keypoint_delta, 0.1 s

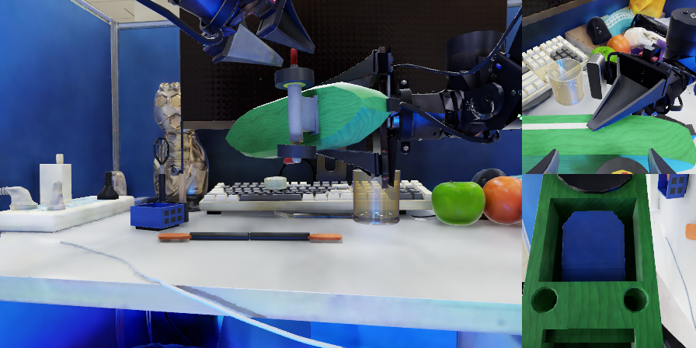R 77 -47 495, -98 2 19, 0 99 -10, 76. L 33 -123 469, 79 38 48, 55 -8 -83, 56. Camera 111, 0 4 100, 100 0 0

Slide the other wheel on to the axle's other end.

R500484500500538490500456507 L499498501504498496500499504
